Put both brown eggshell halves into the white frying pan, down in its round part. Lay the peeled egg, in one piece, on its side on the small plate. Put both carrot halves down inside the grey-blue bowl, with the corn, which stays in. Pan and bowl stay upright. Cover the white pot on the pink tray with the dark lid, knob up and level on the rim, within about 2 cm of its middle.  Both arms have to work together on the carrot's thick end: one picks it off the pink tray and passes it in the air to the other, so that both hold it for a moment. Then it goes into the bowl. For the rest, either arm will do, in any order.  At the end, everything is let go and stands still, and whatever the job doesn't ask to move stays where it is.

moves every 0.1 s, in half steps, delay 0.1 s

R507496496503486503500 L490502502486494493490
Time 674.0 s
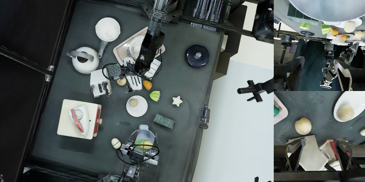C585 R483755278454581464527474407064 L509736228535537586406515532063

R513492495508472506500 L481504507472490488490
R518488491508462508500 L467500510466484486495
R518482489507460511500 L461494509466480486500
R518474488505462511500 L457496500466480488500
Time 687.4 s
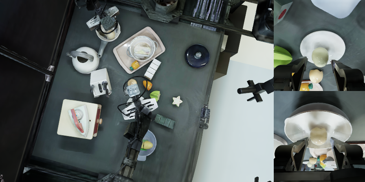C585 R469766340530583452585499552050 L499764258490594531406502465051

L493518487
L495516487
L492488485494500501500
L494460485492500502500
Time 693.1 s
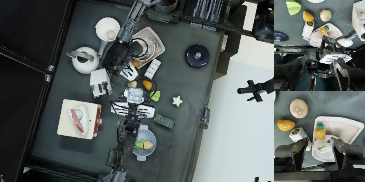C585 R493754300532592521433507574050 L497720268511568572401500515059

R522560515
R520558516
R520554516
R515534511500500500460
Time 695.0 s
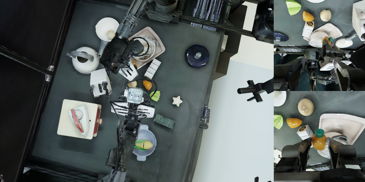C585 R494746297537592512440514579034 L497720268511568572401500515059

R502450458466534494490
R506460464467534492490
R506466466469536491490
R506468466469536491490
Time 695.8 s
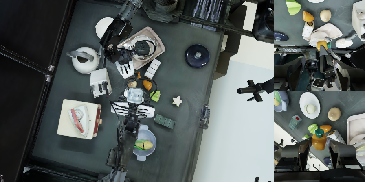C585 R497737284542585467472547584034 L497720268511568572401500515059

R505470468469534491490
R504472472473530492490
R503476477478526493490
R501482485486516495490
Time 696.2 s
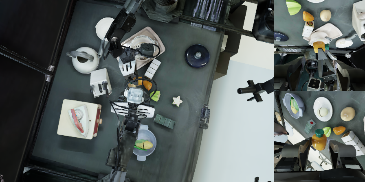C585 R499733278537574444492563577034 L497720268511568572401500515059

R499486488489514497490
R503484487486514495490
R504482485485516496490
R506482484486516495490
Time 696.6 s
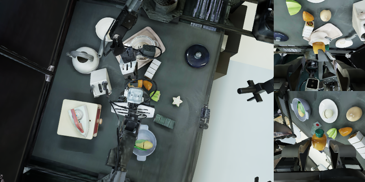C585 R499731276534569436500568573034 L497720268511568572401500515059

R506482484486514495490
R504488491491508496490
R501490496496504499490
R500490498
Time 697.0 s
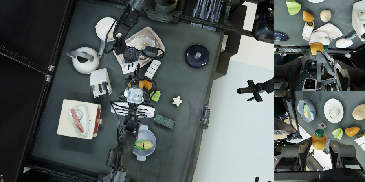C585 R500730274531565430505572569034 L497720268511568572401500515059

R500492498
R498492499
R500492498
R500492498
R500492498
R500492498
R500492498
R500492498
R500494500
hold
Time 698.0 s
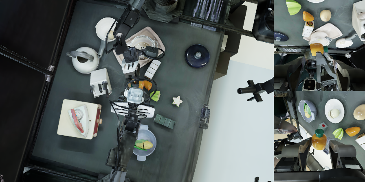C585 R500729274530564430505573569034 L497720268511568572401500515059

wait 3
L501510512
L503520522
L506526532
L505522538
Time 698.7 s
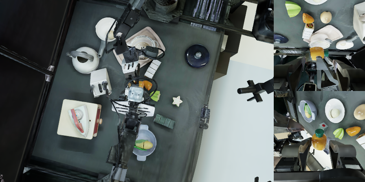C585 R500729274530564429506573568034 L498724269511569571401500515059

L503508530
L500506527
L500504527
L503502528
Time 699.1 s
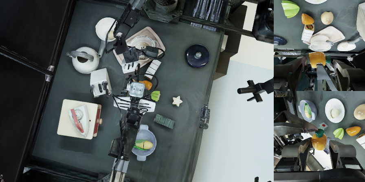C585 R500729274530564429506573568034 L499728273511570571401500516059

L499500523
L499496521
L501496520
L499498521
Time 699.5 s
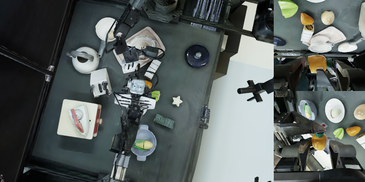C585 R500729274530564429506573568034 L499731275511570571401500516059

L499498521
L499496521
L500492516504498499460
L499488513504498499460
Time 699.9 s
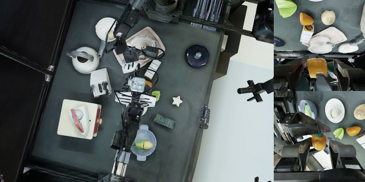C585 R500729274530564429506573568034 L500733277511570571401500516059

L498486509504500499460
L498486509504500499460
L498486509504498499460
L500484508
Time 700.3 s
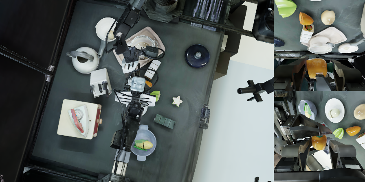C585 R500729274531564430506573569034 L499733278511570571401500515047

L498486509
L498486509
L498486509
L498486509
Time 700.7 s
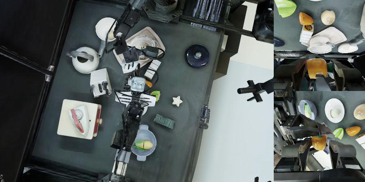C585 R500729274531564430506573569034 L499733278510570571401500515047

L498486509
L498486509
L498488507
L500488508
L500488508
R500504498500502500521 L499488506
R500502498500502500521 L499488506
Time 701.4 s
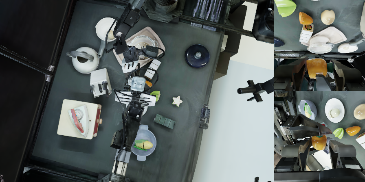C585 R500729274531564429506573568035 L499733278510570571401499515047

R500502498500500500517 L499490506
L500494502
R502504501
R502504501
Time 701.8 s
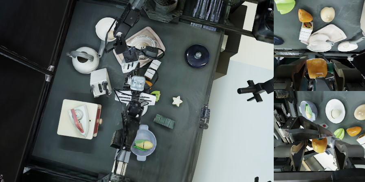C585 R499729274530564429507573568053 L499732279510569572401499515047

R502504501
R493486522
R484466543
R481466542502502500500
R486482536504516493500
R495496530509528486500
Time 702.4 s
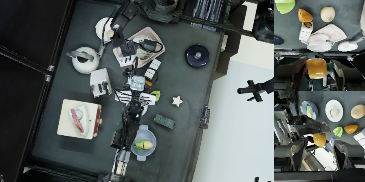C585 R497724279530563429508573568053 L499732279510569572401499515047

R499506523510536481500 L500504475493490498490
R499512515510540481500 L498510451484478494490
R502518510510540483500 L501516430478474493490
R507518504510540483500 L505522420474474496490
